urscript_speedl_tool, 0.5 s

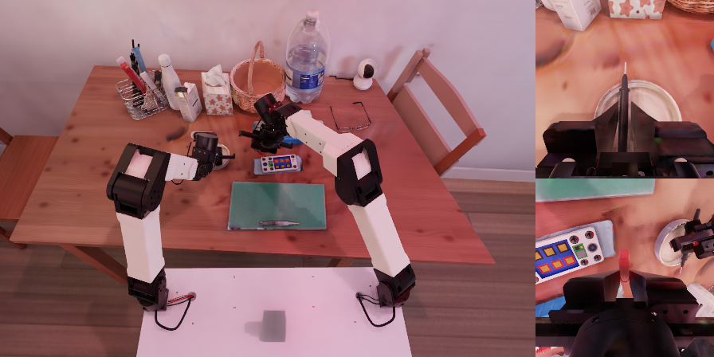R -15 832 604, -35 91 22, -93 -36 3, 11. L -176 894 634, -4 68 74, 100 2 4, 14. Camera 923, 2 86 51, 100 -2 0

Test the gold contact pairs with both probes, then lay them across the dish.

speedl(in_tool([0.000, 0.000, 0.000, 0.00, 0.00, 0.00]), a=5) # right
rq_move(255) # right
speedl(in_tool([0.052, -0.003, -0.049, 0.00, 0.00, 0.00]), a=5) # left
rq_move(195) # left
